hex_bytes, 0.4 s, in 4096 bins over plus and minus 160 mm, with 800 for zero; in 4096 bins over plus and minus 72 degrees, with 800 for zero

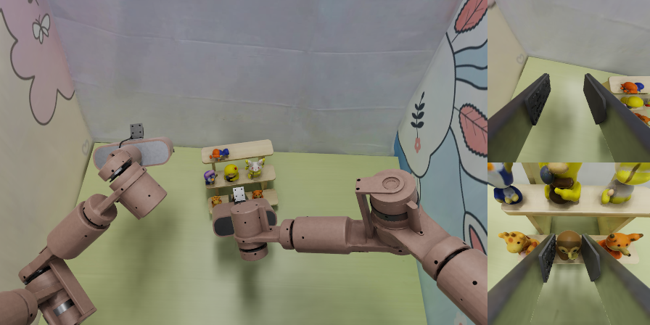R -18 980 484, -12 71 70, 99 0 16, 32. L -239 797 537, -8 77 64, 99 -1 14, 43. Camera 1062, 0 85 52, 100 0 0

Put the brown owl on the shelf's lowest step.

7FD8438747FE7FE804AC4800800800800800800780
